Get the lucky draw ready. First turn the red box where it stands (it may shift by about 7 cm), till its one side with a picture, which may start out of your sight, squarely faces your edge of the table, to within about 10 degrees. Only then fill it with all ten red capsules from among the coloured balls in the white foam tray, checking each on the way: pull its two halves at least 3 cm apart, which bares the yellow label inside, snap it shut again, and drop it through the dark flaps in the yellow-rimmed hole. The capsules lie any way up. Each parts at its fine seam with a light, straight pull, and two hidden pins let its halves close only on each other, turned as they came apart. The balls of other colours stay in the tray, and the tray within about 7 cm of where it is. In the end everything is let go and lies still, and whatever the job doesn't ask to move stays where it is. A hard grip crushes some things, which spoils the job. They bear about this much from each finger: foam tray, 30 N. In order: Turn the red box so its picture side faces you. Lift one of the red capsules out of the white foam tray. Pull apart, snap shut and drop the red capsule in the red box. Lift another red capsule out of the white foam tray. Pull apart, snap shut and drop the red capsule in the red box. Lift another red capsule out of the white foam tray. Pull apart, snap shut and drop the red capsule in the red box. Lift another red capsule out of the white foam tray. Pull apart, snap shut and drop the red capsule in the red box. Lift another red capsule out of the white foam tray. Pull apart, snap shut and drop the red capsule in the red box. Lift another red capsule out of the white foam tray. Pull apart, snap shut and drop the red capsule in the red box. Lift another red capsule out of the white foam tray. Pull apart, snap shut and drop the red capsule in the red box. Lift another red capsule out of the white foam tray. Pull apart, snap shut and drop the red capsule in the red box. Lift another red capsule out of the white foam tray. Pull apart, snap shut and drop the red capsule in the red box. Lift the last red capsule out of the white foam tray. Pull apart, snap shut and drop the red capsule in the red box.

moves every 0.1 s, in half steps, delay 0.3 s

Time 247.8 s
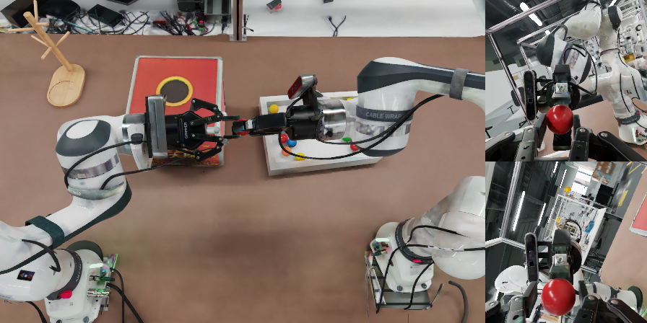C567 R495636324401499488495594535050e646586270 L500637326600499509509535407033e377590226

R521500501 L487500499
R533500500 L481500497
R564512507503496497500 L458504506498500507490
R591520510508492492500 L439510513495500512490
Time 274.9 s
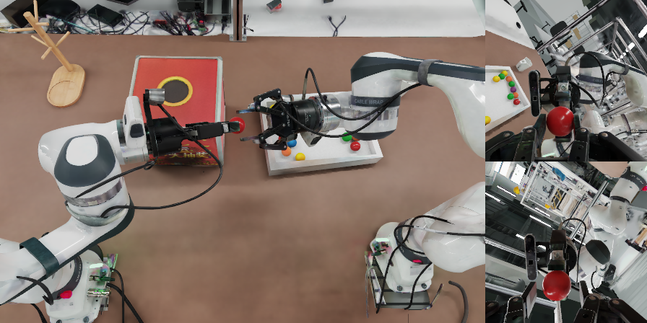C567 R498637327406481472515552416053e633585275 L497637327594519529531417454034e374595217

R502500500500500500464
R501500498500500500468
R501500498500500500468
R509502504500504498468 L492500500500496502490
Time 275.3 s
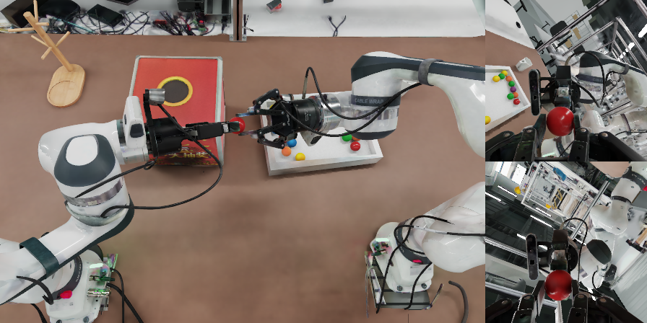C567 R498637327406481472514552416033e633585275 L497638327594519529531417454034e374595217

R515502509501506496490 L486498502499494504490
R520506514500510494490 L478500503500490506490
R527506518500512492490 L474498504500486506490
R534506520500514492490 L470494504500484506490
R538506521500516492490 L469492500500484508490
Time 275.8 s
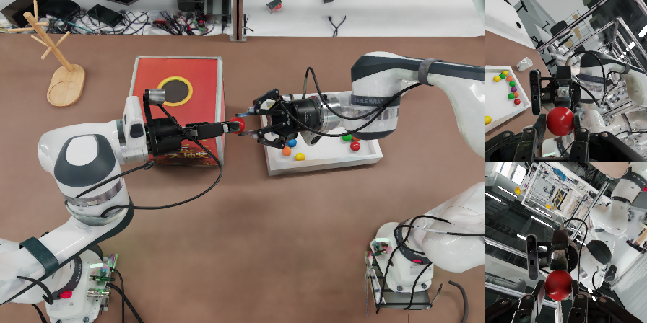C567 R498637327406481472514552416033e633585275 L497638327594520529532417454034e374595217

R540502512499512494490 L471488493500486506490
R541498506499510496490 L472486488499488504490
R540496504498508499490 L472486488500490502490
R538496505498508499490 L472486487500492502490
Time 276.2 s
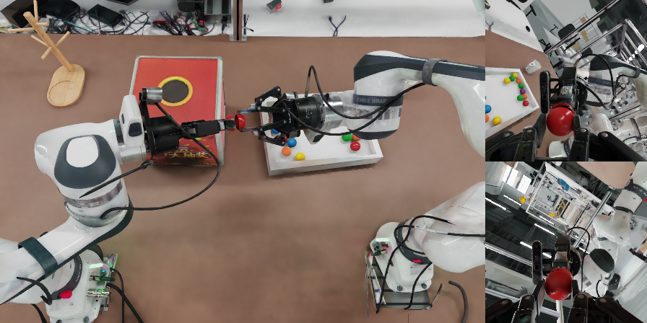C567 R499640331404485477512553416033e634585274 L494639329591524533537418456034e374595216

R536496505498506499490 L472490488500492502490
R536498505498506499490 L470492487500492500490
R532496502 L474494486500494500490
R529494499 L475494484
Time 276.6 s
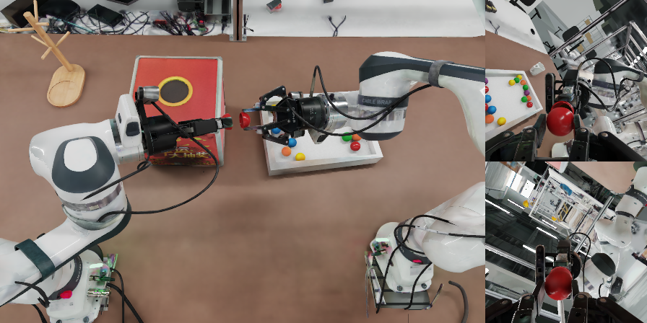C567 R501640333403487480510553416033e636585272 L493638330590525536540419457034e373596215

R526494496 L479494483
R523492494 L481492482
R523492494 L481492482
R523492494 L481492482
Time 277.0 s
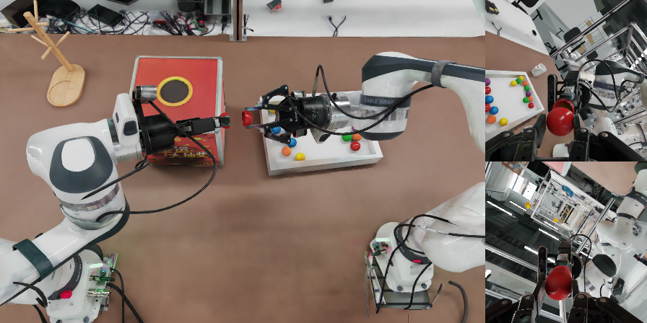C567 R503641334403487481509553416033e636585272 L492638330589525537540419457034e372596215

R523492494 L483492484
R517494494 L486494487
R509496494 L492496492
R501500496 L496498499
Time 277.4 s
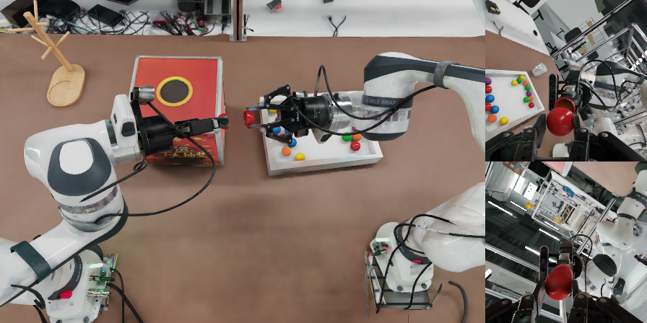C567 R504641334402487482508553416033e637585270 L491638330589526537541419458034e371597213

R495502497
R494504500 L505504505
R494504501 L505504505
R495504503 L505504505
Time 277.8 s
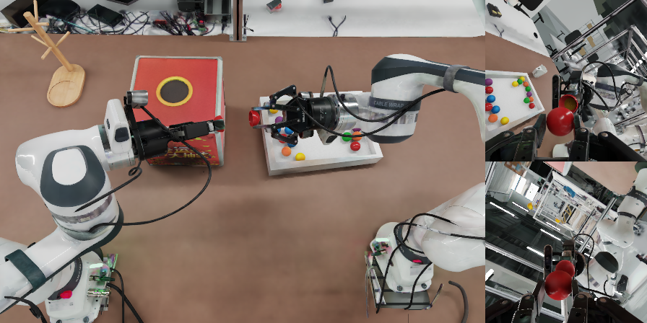C567 R506639333402487483508552415033e639586267 L489637328589525539541419458034e370599210

R495502503 L505504505
R495502503 L505504505
R495502503 L505504505
R495502503 L505504505
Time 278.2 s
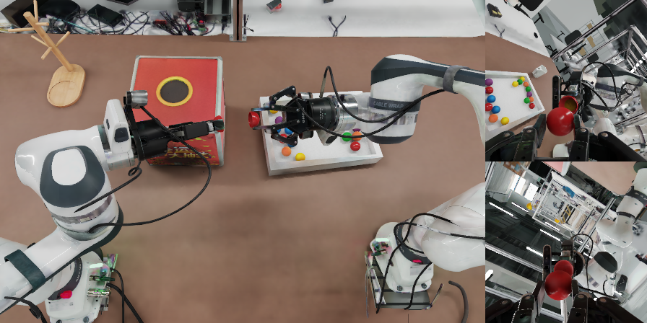C567 R506640333402487483508552415033e639586267 L489637328589525539541419458034e370599210

R495502503 L505502505
R495502503 L505502505
R485496491499492504490 L518498498501508496490
R476490479498484509490 L529494491502516491490
R463484470499480513490 L541492490503520487490
R457484468499478513490 L545490497502518485490
R463490476500484508490 L534488506503512487490
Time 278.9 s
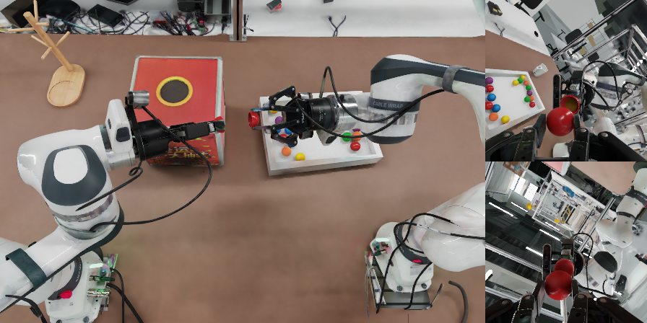C567 R506639332403486482509552415033e639585268 L490638327589525537541419458034e370598211

R469496483501488506490 L528488512502506491490
R481498488503492503490 L519486512502502493490
R489496488503494503490 L515484509502500493490
R493496487505496503490 L510486506502500493490
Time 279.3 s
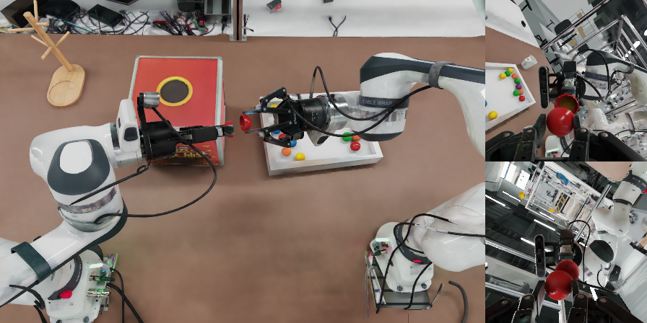C567 R501637329405482475513551415033e635585272 L494639325593522529534418455034e371596214

R495498487505496503490 L507488504504500493490
R497498486505496503490 L505488503504500493490
R497498488505496503490 L505488503503500495490
R498498490505496503490 L503492503
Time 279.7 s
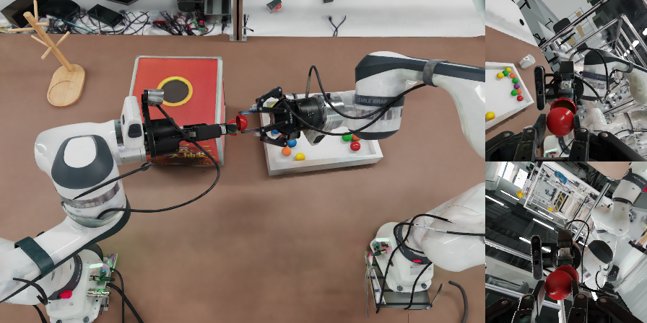C567 R500637329405481474513551415033e634585273 L496639326593522528533417455034e372595217

R499500496 L502494501
hold
R501502504
hold
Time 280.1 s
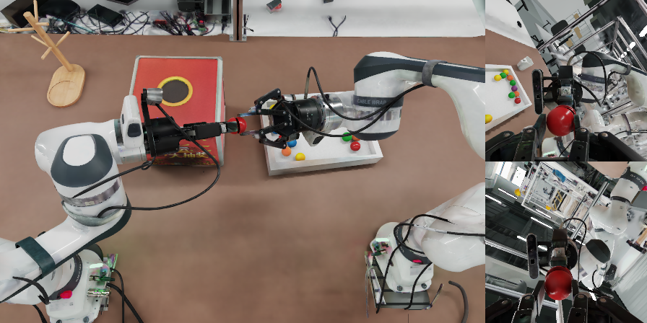C567 R499637327406481472515552416033e634585273 L496637327594520529532417454034e373595217

hold
hold
hold
L500500500
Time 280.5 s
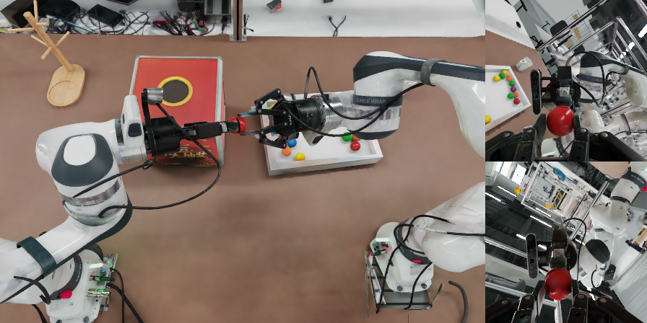C567 R499637327406481472514553416033e634585274 L497637327594520528531417454034e373595216

R500498498
R494496493 L506500499
R489494488 L512500499500502498490
R484492486498498500490 L518500498
R481490482 L520500497
R481490482 L520500497
R481490482 L518500498
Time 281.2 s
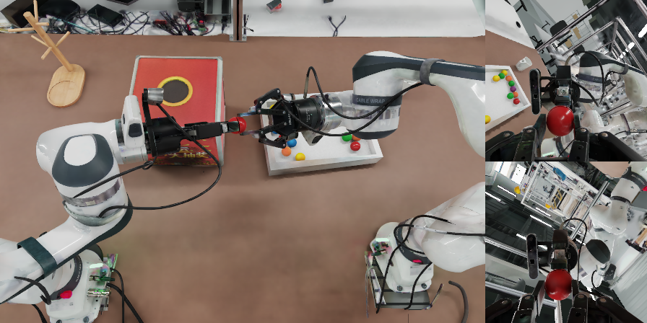C567 R499637327406481472514553416033e633585275 L497637327594519529531417454034e373595216

R482490484 L518500498
R484492487 L515500500
R484492487 L515500500
R484492487 L515500500
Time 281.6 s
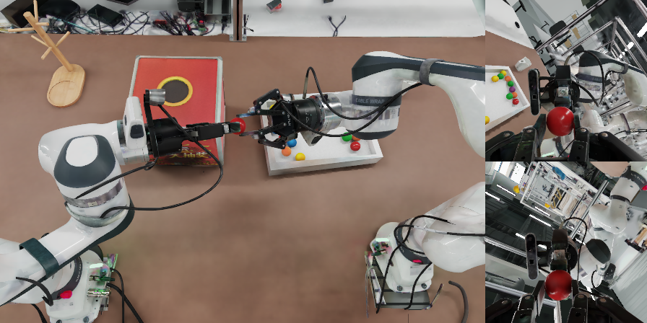C567 R499637327406481471515553416033e633585275 L498637326594519528531417453034e374595216

R484492487 L515500500
R484492487 L515500500
R484492487 L515500500
R484492487 L515500500
R484492487 L515500500
R484492487 L515500500
R484492487 L515500500
R484492487498498500518 L515500500
R484492487498498500518 L514500498
R484492487498498500518 L514500498
R485494489498500500512 L513502501
R493500504 L507504504
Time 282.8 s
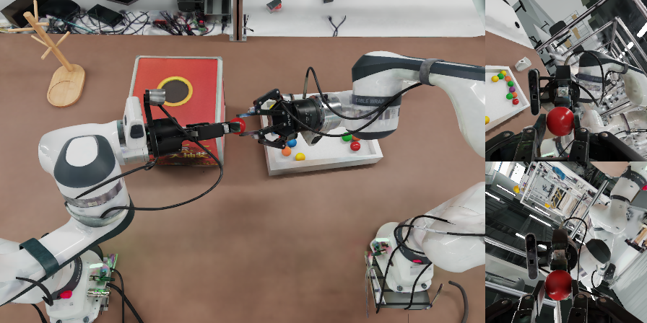C567 R499636327406481471515553416036e633585275 L498637326594519528531417453034e374595216

R502504516 L500504506
R506506517 L497502505
R506504515 L496500501
R507502511 L496498499
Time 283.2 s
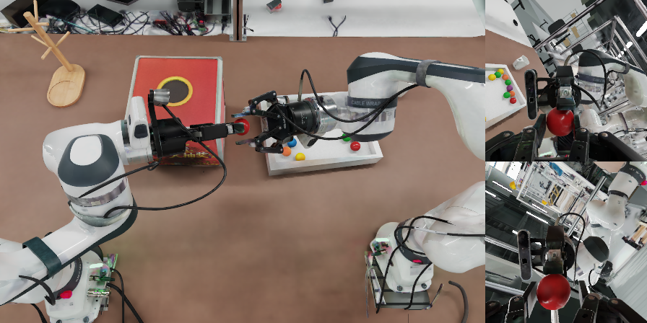C567 R496635323407480469516553417051e633585275 L500637326594519527530416454034e374594218

R508500506 L496498499
R507500502 L496498499
R517502504 L489496497
R530506505 L482496494
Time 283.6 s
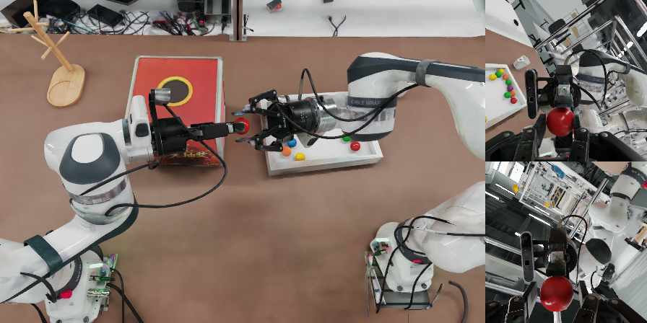C567 R496636325406480471515552416051e633585275 L500637326594519527530416454034e375594218

R561518513503496497500 L463496499505504505490
R591530516507492494500 L445498502507508511490
R621552523520484482500 L427508521515520525490
R638570525529480474500 L414516536520530536490
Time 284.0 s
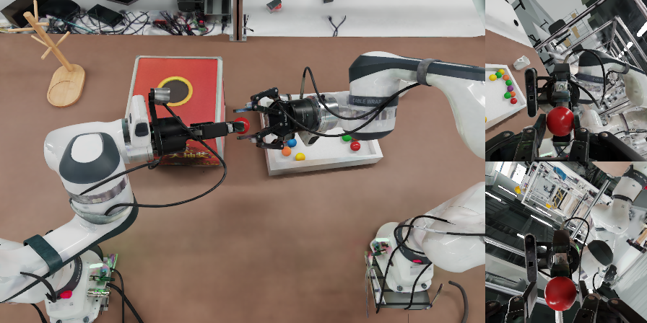C567 R497636327406480472514552416051e633585275 L500637327594519528530417454034e375594219

R647582525539476465500 L410526558523538548490
R646590523546472461500 L413534578524542556490
R642592522550470461500 L421540594525544560490
R638592525554468460500 L430540605525546560490
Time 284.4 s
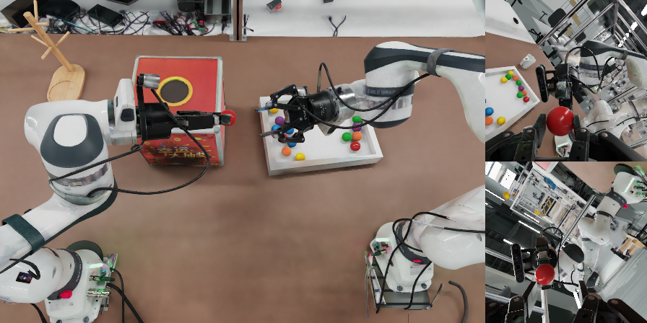C567 R512647334407493465525558422051e634585276 L490638332594529521535426442034e374593221

R635596528554466460500 L434546612525546560490
R634600532554464460500 L433550616527548557490
R635604536555464457500 L431558619524546556490
R635610542555464457500 L427562620523544552490
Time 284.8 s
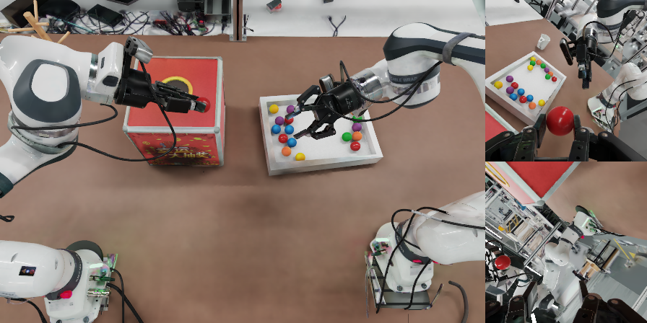C567 R534663339414524455548565441051e635585276 L476643345584554509541450424034e377589231

R633612545553464458500 L425566620523542552490
R636612546553464456500 L425566618523542552490
R636614546551464456500 L431566608521540548490
R635614544551462456500 L437566601518538545490
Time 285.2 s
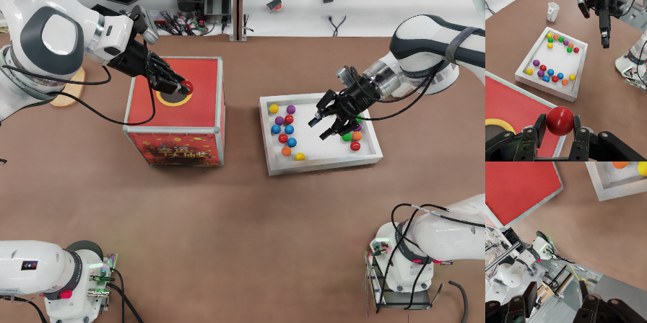C567 R554679345430555454571563468051e634585276 L464651363566575503534474410034e379585250

R636616540550462454500 L455568573514530538490
R639620537550462454500 L472572551512524530490
R641620534550462454500 L488572526509518520490
R642618532548462455500 L497572511508512516490
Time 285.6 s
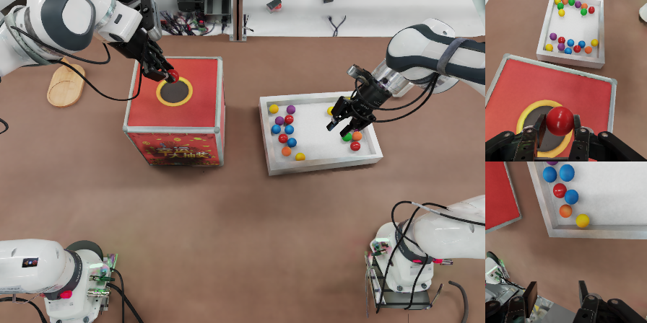C567 R574695354453580464587549494051e634585276 L452661380546589502520492402034e379586267

R639614529546462455500 L497558503508508515490
R633612526545462458500 L495550497505506513490
R603608517535468466500 L497532495505504511490
R577606509524474473500 L497518495504502509490
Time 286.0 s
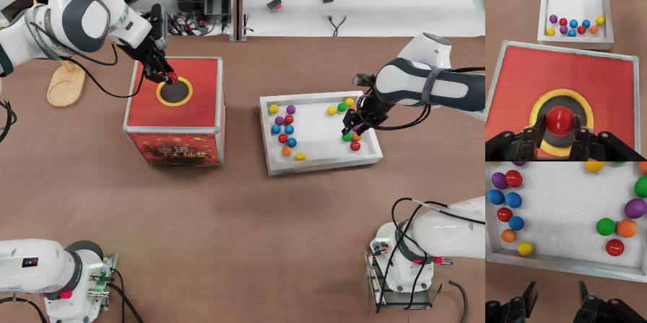C567 R595713363479596482596524517051e632585276 L450672385539592502512497401034e379587276

R546588501510480483500 L497510497504502509490
R524570498504486491500 L497508497504502507490
R512544497499490494500 L497508497504502507490
R507524496499490496500 L497508497504502507490
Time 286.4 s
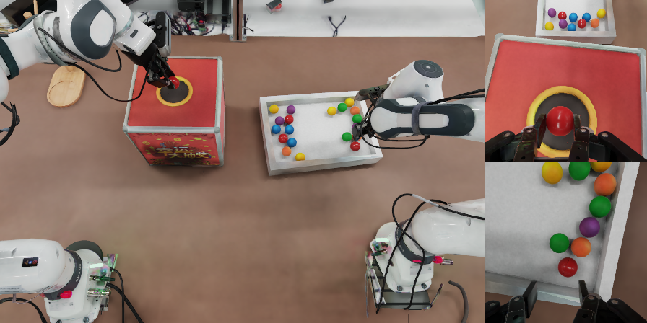C567 R609728367496600499595504530051e630585280 L450676385537593502511497401034e379588277

R507510496499490496500 L499506496503500505490
R506502499501490496500 L499504496
R506500499501490496500
R506500499501490496500
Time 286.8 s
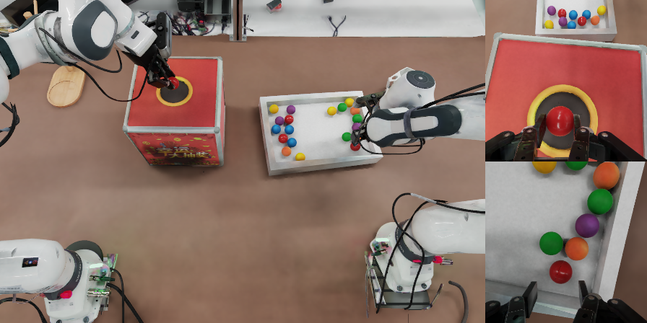C567 R611735367498600500595502531051e629585287 L449676385536593502510499400034e379588277

R506500499499492496500
R504500499 L500496498
R503500497 L500496498
L500496498
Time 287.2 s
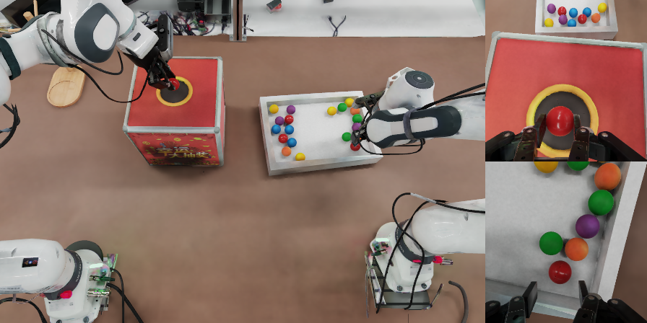C567 R611735367499600500594501534051e629585287 L449677385535594503509500400034e379588277

L499496496
L499498496
hold
hold
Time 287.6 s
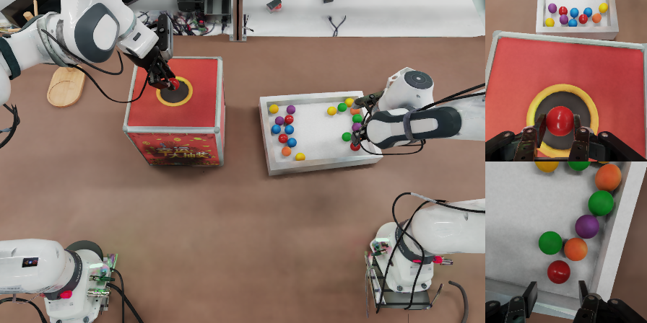C567 R612735367500600500594500535051e629585287 L449677385535594503510499401034e379588277

hold
hold
hold
hold
